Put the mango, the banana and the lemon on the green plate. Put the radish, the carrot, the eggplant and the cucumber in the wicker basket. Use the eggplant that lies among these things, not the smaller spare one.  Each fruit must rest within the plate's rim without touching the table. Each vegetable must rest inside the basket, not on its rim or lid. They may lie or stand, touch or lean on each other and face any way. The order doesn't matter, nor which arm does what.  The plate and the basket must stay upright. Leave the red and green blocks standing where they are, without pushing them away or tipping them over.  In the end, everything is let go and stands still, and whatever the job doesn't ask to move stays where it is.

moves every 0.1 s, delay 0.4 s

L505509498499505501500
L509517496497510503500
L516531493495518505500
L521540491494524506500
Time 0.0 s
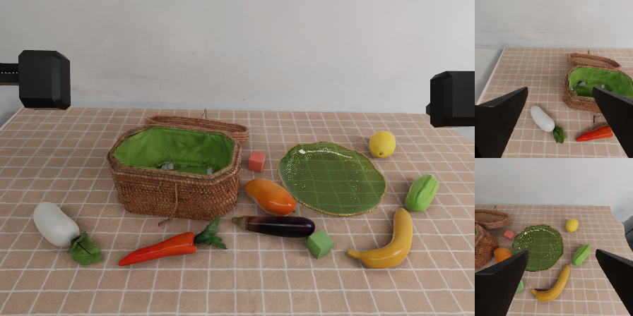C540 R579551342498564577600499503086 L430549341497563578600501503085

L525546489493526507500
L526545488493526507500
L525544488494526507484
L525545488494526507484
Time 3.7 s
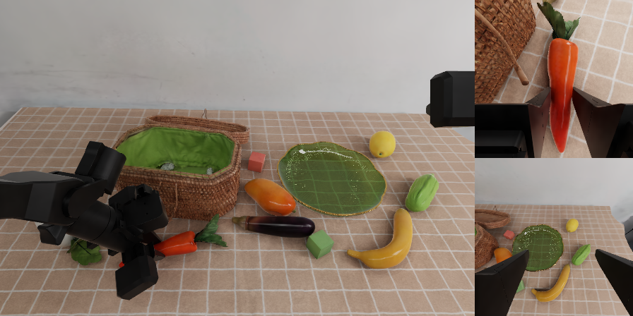C540 R579551342498564577600500503086 L468621327545586524535508407024

L505459495502508501500
L510448494503512502500
L508440503503513503500
L504438513504512503500
L498441527506509505500
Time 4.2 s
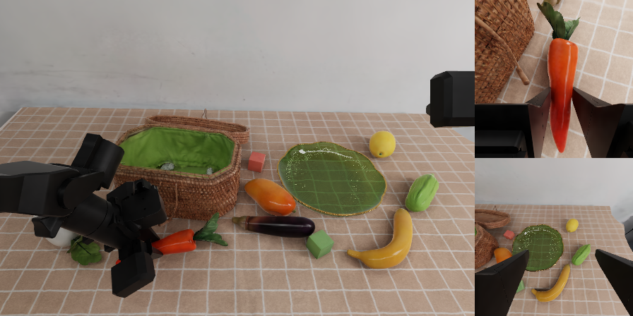C540 R579551342498564577600500503086 L468615326545586522532507406024

L495446535506507507500
L490458547507505510500
L487468553507504511500
L486485557506503514500
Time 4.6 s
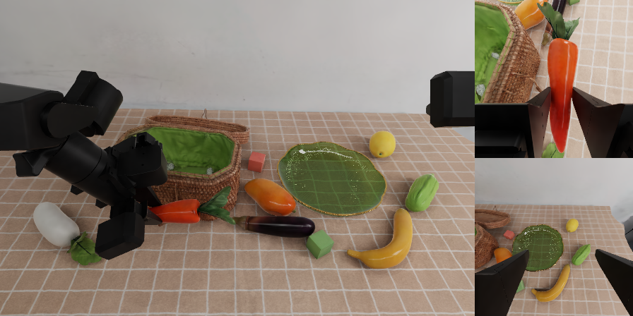C540 R579551342498564577600500503086 L471593329545587518515513402024

L486497558505503516500
L490516552503505518500
L493530545501506520500
L497541533499506517500
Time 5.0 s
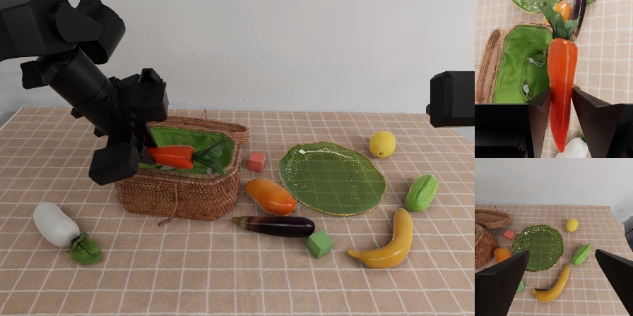C540 R579551342498564577600500503086 L467578348535591523506522403024

L499544525499505513500
L500538516499503507500
L501530510499501504500
L501521505
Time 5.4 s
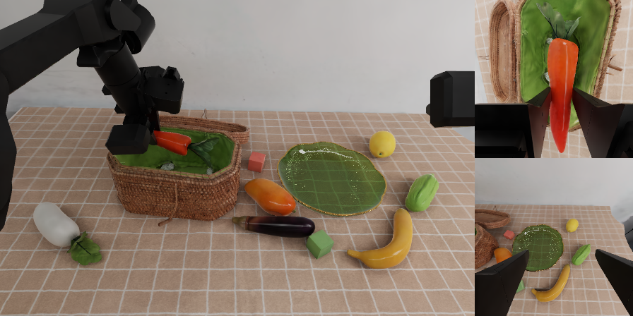C540 R579551342498564577600500503086 L463587367513597523493524403024

L500516503
L500509502501500501523
L500503502501501501523
L500499501500500500514
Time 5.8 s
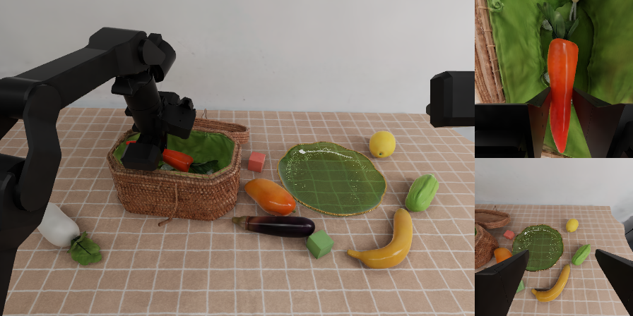C540 R579551342498564577600500503086 L463602373504598520487520403024

L500498501
hold
hold
hold
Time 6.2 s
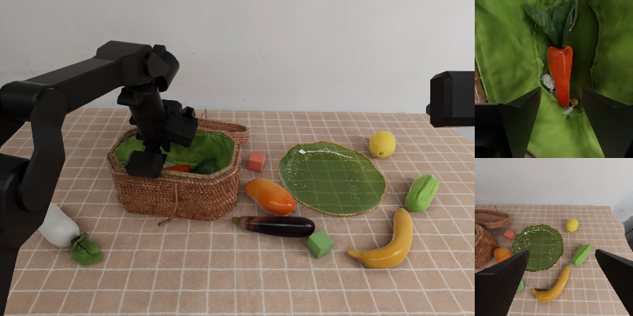C540 R579551342498564577600500503086 L463606373503598520486520403049

hold
L498487501502499500500
L497474501503497499500
L490460499505488497500
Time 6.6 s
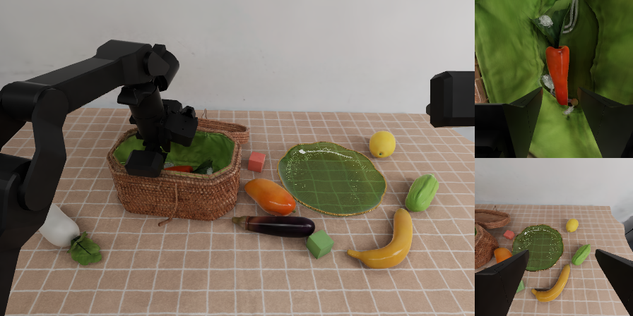C540 R579551342498564577600500503086 L463606373503598520486520403046

L483454496506479495500
L477459492505471494500
L475466489503467493500
L473478484500464493500
L471485481498463494500
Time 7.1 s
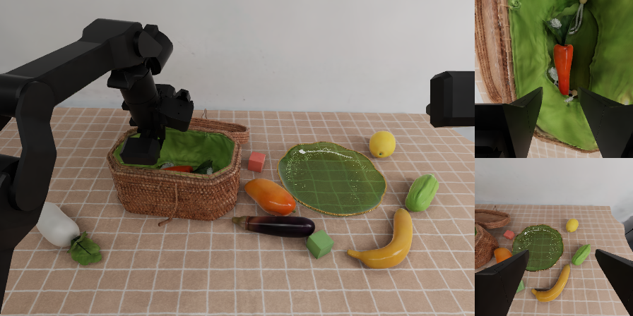C540 R579551342498564577600500503086 L461595373504597525497525403046

L470492479497462494500
L470496478497463493500
L471501477497463493508
L471504476496463493508
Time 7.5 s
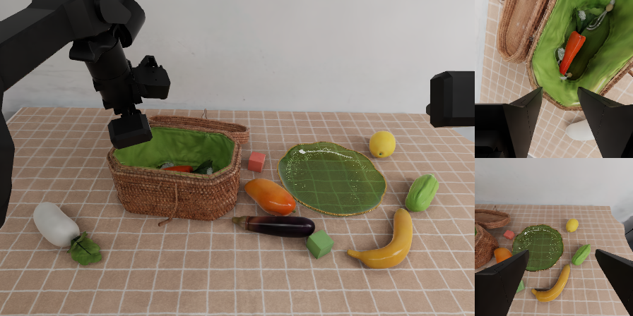C540 R579551342498564577600500503086 L451582369498596528543526413046

L473507476496463493512
L474510477496462493507
L475514479496462493513
L476516480497462493508
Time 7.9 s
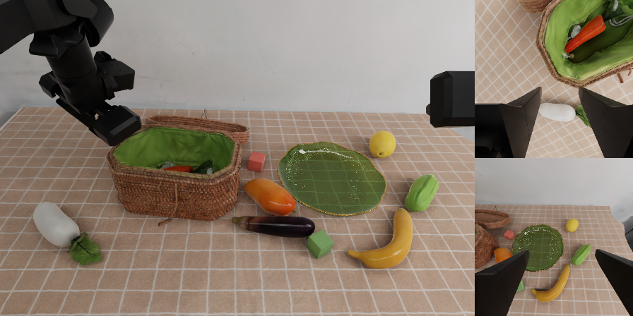C540 R579551342498564577600500503086 L439581360493598521582518446051

L478520482497462493513
L480523482496462494507
L482526484496462494505
L483528485497462495500
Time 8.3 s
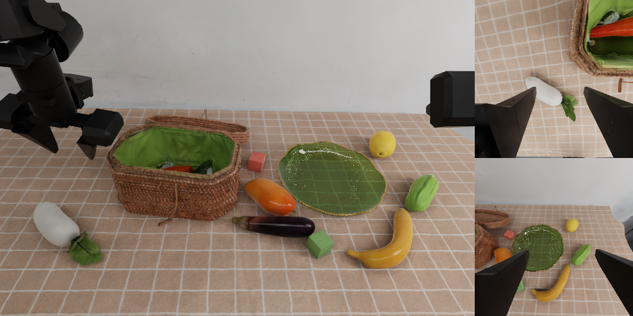C540 R579551342498564577600500503086 L428585351492599511599509494066

L485527488497465495500
L486525489497466495500
L490518492498475496500
L493514494498483498500
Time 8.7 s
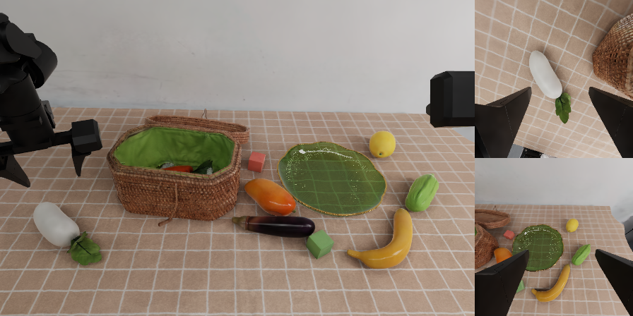C540 R579551342498564577600500503086 L420595343496600502589503545076

L497506498499493499500
L499502499
hold
hold
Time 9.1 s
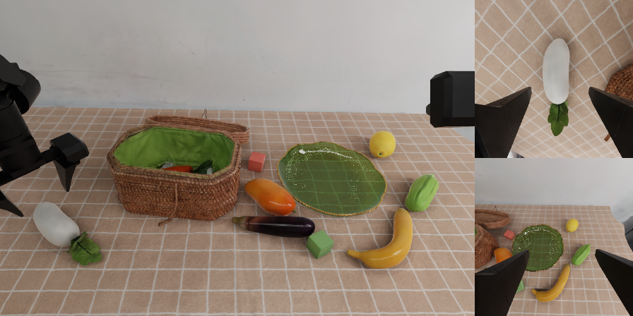C540 R579551342498564577600500503086 L415603339500600498563501577076

hold
L494509504503500501500
L488518507506501502500
L489529507505501502500
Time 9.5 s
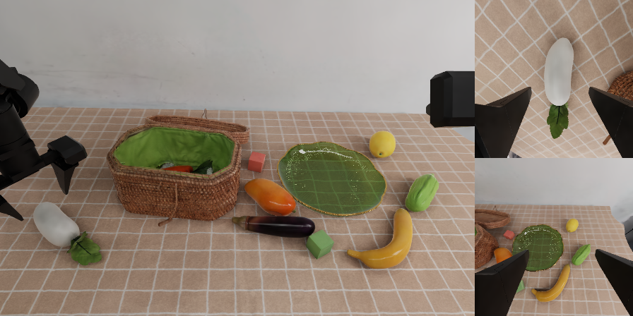C540 R579551342498564577600500503086 L415605338501600497560502580076

L494534505503501501500
L498529502
L499521501
L499509501500500500466
L499503500500500500466
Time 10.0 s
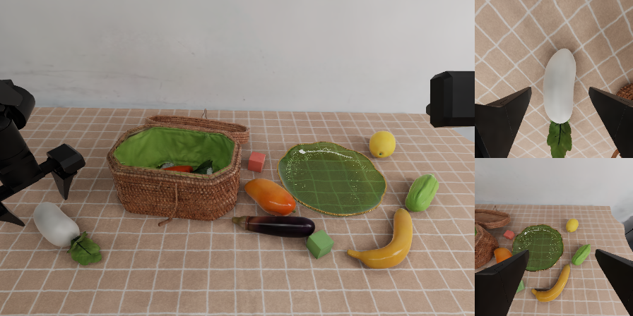C540 R579551342498564577600500503086 L412613340499600503561498579076

L500500501500500500480
L500500501500500500494
L500500501500500500494
L500500500500500500494
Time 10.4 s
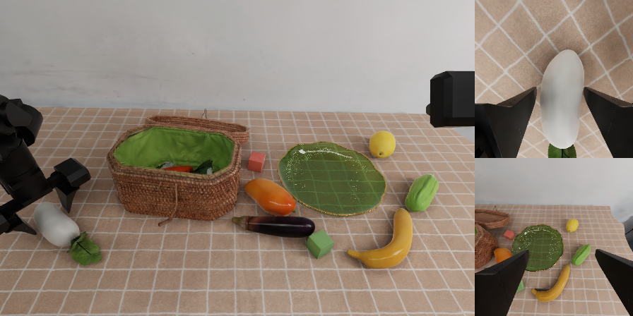C540 R579551342498564577600500503086 L411620340499600503561498579055

L500500500500500500504
hold
hold
hold
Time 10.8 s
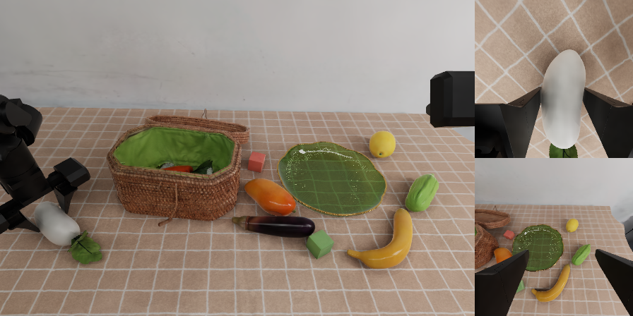C540 R579551342498564577600500503086 L411620341499600503562498579048

L501487501501501500500
L503475501501503500506
L509459507503510501500
L515450510504516501500
L521449515506522502500
L524454517506525502500
L527459518506528503500
L528461518507528504500
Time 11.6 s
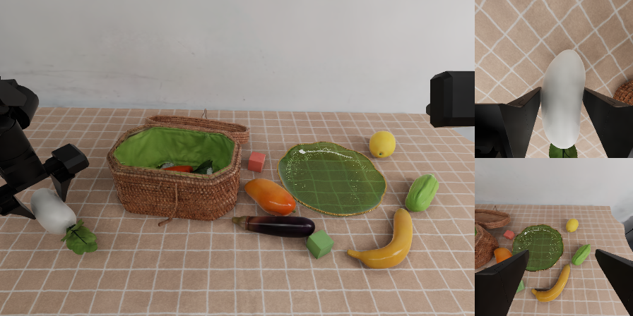C540 R579551342498564577600500503086 L413608343499600506568497573049

L531466518508528505500
L533469519509529505500
L535472519509529505500
L537475519510529505500
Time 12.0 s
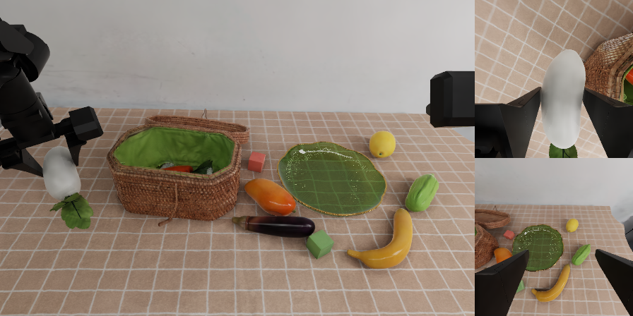C540 R579551342498564577600500503086 L423590350500599515589493545049

L538477520511529505500
L538479520512529506500
L538480520512529506500
L539481520513529506500
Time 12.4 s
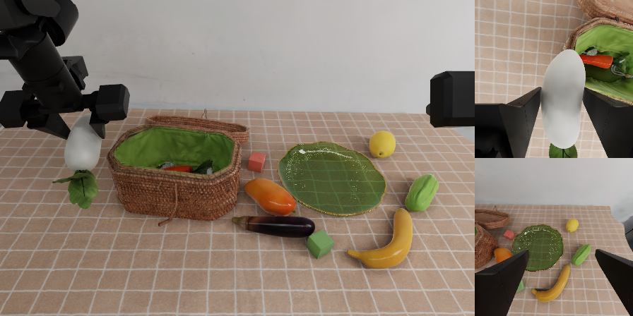C540 R579551342498564577600500503086 L437578358502596527600496505049

L540486519513529506500
L541490519512530506500
L541500518510531506500
L541507516509531506500
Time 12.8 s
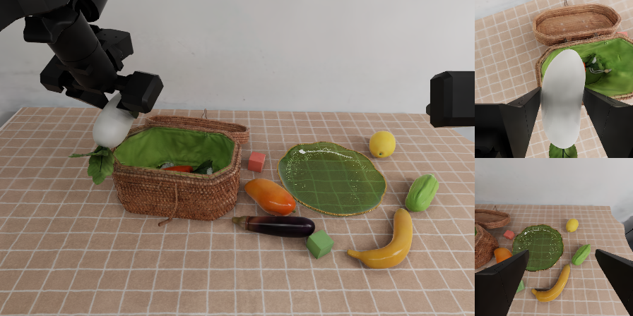C540 R579551342498564577600500503086 L452570366509591540594506466049

L539520513506531505500
L537528511503531504500
L526540505498527503500
L514547502495523504500
